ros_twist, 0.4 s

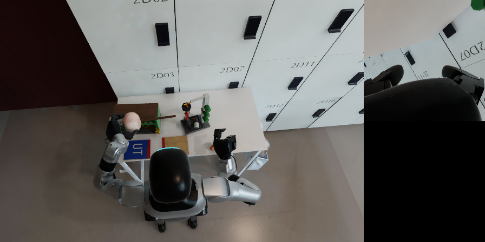R 275 -259 129, 76 -53 -39, 65 57 50, 58, tips -18 50 129, -20 117 126, -50 44 58. L 336 191 212, 58 -61 -53, 77 62 13, 81, tips 17 36 124, 17 128 132, 46 41 54. Camera -126 -34 1085, 46 -1 -89, -7 -100 -2

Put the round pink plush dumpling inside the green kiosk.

right_twist: {linear: {x: 0.000, y: 0.000, z: 0.000}, angular: {x: 0.00, y: 0.00, z: 0.00}}
right_gripper: {position: 0.063}
right_thumb: {thumb_x: 0.000, thumb_y: 0.000, thumb_z: 0.000}
right_index: {index_x: 0.000, index_y: 0.000, index_z: 0.000}
right_middle: {middle_x: 0.000, middle_y: 0.000, middle_z: 0.000}
left_twist: {linear: {x: -0.074, y: 0.021, z: -0.103}, angular: {x: -0.27, y: -0.15, z: 0.39}}
left_gripper: {position: 0.038}
left_thumb: {thumb_x: 0.000, thumb_y: 0.000, thumb_z: 0.000}
left_index: {index_x: 0.000, index_y: 0.000, index_z: 0.000}
left_middle: {middle_x: 0.000, middle_y: 0.000, middle_z: 0.000}
